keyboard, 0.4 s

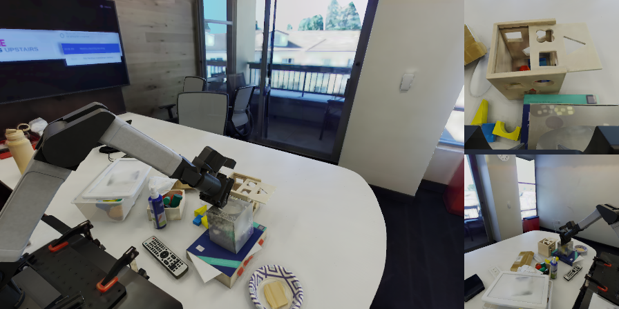R -44 494 611, 39 71 59, 83 2 -56, 38. Camera 654, 0 44 90, 100 0 0

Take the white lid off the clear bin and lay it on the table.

> a7 r46 w9 i3 q1 l4
